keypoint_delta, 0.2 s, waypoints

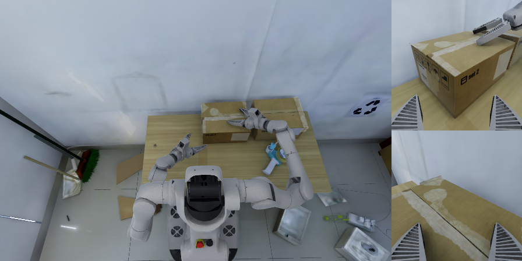R 229 1196 770, -64 50 59, 68 0 74, 119. L -13 1222 606, 56 47 68, 77 0 -64, 120. Camera 1373, -2 87 48, 100 2 0

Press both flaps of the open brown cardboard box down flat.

R501508500504501506499500498 L500500500497500503503500497
